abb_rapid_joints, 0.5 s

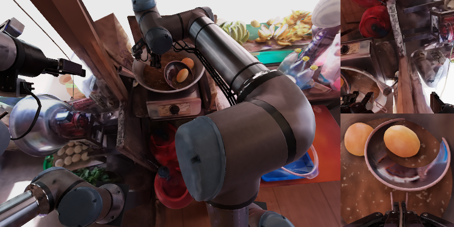R joints 116 -56 62 -102 -94 -57, 628 138 223, 13 -1 -99, -99 11 -13, 5. L joints 71 -127 112 -103 -82 -16, 373 355 427, 50 -3 -87, 1 100 -3, 88. Camera 85 -12 759, 46 10 -88, 11 -99 -5
T_ROB_R: MoveAbsJ [116.3,-55.7,61.9,-102.5,-93.9,-56.8], vmax, fine, tool0;
T_ROB_R: g_MoveTo 5.5;
T_ROB_L: MoveAbsJ [71.2,-126.8,111.6,-103.1,-82.3,-16.4], vmax, fine, tool0;
T_ROB_L: g_MoveTo 87.6;

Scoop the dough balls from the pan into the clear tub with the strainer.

T_ROB_R: MoveAbsJ [112.1,-65.6,75.8,-116.4,-85.0,-59.2], vmax, fine, tool0;
T_ROB_R: g_MoveTo 0.0;
